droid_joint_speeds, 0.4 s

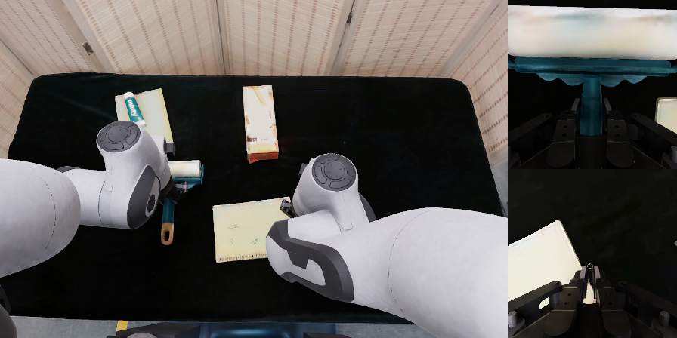R joints -1 1 22 -161 2 162 -11, 353 -113 64, 1 2 -100, -25 -97 -2, 7. L joints -5 1 1 -158 -1 158 -54, 385 231 66, -2 0 -100, 12 -99 0, 24. Camera 152 -9 867, 38 3 -92, 7 -100 -1

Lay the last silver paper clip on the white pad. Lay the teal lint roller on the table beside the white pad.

[0.14, 0.20, 0.01, 0.14, -0.24, 0.04, 0.36, 1.00, 0.00, -0.01, 0.00, -0.23, 0.01, 0.22, -0.01, 1.00]
